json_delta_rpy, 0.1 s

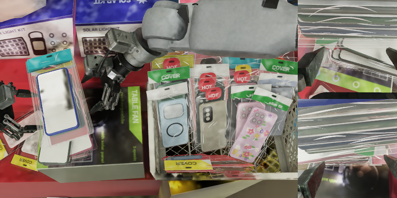R 468 154 397, -7 69 -72, 99 10 0, 88. L 453 271 393, 10 -72 -69, -99 -13 0, 88. Camera 117 62 1123, 39 -8 -92, -21 -98 0

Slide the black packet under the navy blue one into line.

{"right": {"position": {"x": -0.6, "y": 0.5, "z": 0.7}, "rotation": {"roll": 0.0, "pitch": -0.1, "yaw": -0.1}}, "left": {"rotation": {"roll": 0.1, "pitch": 0.0, "yaw": -0.2}}}
